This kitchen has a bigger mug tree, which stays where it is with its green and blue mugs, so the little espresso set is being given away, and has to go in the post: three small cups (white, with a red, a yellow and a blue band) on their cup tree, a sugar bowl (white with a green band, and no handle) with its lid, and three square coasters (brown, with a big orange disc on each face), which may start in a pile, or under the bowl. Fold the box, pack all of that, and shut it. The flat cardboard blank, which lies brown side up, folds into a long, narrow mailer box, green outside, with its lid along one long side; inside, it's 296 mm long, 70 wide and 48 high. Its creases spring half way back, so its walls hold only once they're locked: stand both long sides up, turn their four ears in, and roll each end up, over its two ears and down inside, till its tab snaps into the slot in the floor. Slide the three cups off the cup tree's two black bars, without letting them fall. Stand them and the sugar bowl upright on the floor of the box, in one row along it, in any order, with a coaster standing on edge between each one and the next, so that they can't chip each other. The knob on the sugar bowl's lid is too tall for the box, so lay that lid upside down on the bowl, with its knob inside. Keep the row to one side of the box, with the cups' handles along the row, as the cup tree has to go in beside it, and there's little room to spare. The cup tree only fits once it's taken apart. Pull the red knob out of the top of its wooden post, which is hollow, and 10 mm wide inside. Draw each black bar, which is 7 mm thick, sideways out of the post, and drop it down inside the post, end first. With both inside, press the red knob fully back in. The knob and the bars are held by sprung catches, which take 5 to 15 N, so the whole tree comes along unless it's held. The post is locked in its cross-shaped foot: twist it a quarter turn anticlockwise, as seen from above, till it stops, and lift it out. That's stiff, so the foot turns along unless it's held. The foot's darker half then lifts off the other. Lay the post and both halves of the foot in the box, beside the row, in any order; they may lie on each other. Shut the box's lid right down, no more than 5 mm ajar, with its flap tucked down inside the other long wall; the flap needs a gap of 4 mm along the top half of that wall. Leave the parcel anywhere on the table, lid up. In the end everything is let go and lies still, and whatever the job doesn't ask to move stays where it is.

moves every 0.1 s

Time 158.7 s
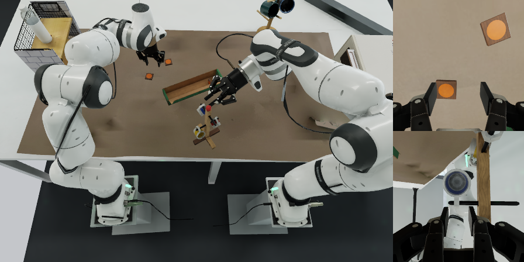C566 R509708375422542454551499414031e604628307 L440756459498600500599502486061e409646352

L500504495499502498500
L500502496499502498500
L500501497499502498500
L500500497499502498500
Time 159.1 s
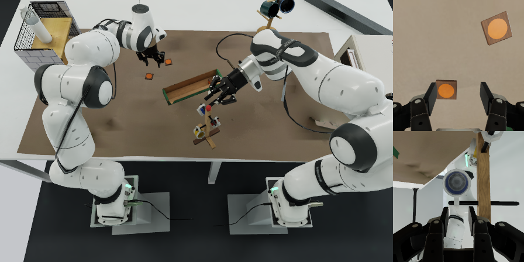C566 R509708375422542454551499414031e604628307 L440757458498600500599502486061e409646352

L501500497499502498500
L501500497
L501500497
L501500497
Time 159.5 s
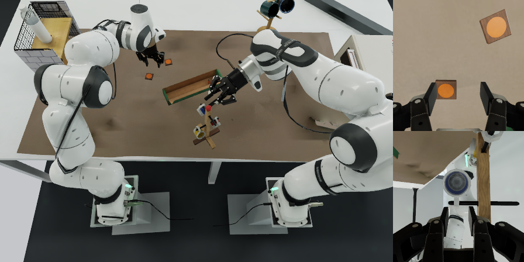C566 R509708375422542454551499414031e604628307 L440757458500600499599500485061e409646352

L501499498
hold
hold
hold
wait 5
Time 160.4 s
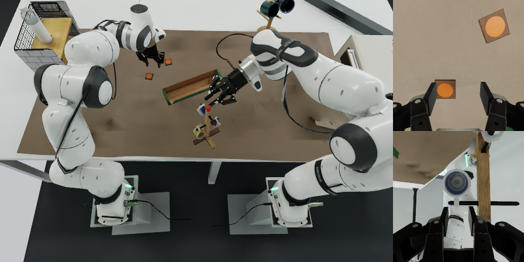C566 R509708375422542454551499414031e604628307 L440757458500600499599500484061e409646351

hold
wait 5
R495502498 L492505490
R490505496 L484509481
R487507495 L477512472
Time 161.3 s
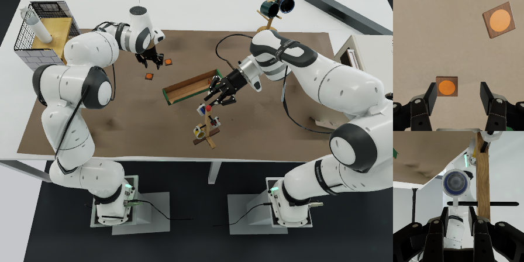C566 R508708374423542453552499414031e604628307 L438759455500600498599500485061e409645350

R485507496 L472513467
R485507499 L479508475
R485506500 L487503484
R487504502500503502500 L495505494
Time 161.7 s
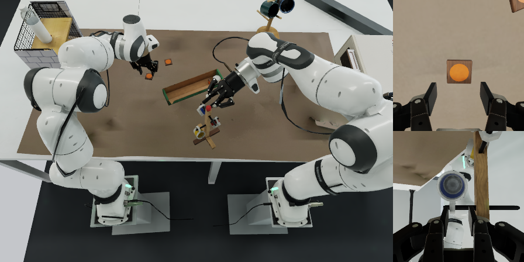C566 R507710372424544452553499415031e604628307 L432762448499600498599500485061e407641345

R488503503499503502500 L499511499
R489502504500503502500 L500517502
R490501504500502502500 L501521503
R490501505500502502500 L501520504
